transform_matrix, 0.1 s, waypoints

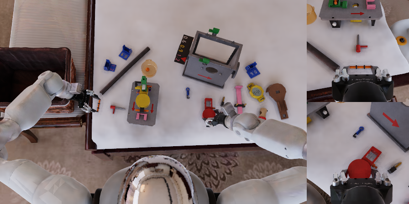R 391 -276 10, 37 30 -88, 59 -81 -3, 64. L 440 268 13, -6 -50 -87, -99 11 0, 61. Camera 51 11 1278, 31 -1 -95, 0 -100 1
right matrix: 0.719 0.589 0.368 0.391 0.508 -0.807 0.300 -0.276 0.474 -0.029 -0.880 0.010; gripper: 0.064
left matrix: -0.095 -0.994 -0.058 0.440 -0.861 0.111 -0.497 0.268 0.500 0.003 -0.866 0.013; gripper: 0.061

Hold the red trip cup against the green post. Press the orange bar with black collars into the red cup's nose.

right matrix: 0.718 0.590 0.370 0.401 0.502 -0.807 0.311 -0.256 0.482 -0.038 -0.876 0.050; gripper: 0.023
left matrix: -0.132 -0.991 0.018 0.440 -0.825 0.099 -0.557 0.248 0.550 -0.088 -0.831 0.053; gripper: 0.021
